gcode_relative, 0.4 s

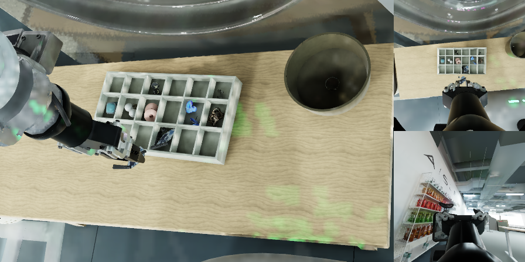R -10 -888 925, 28 -86 44, -96 -25 11, 98. L 314 246 287, 0 -1 -100, -5 -100 1, 24. Camera 151 -185 933, 27 45 -85, 16 -89 -42

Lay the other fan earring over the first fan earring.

T2 G91 G1 X24.9 Y-15.2 Z-5.7 A0.0 B0.0 C0.0 S16.0
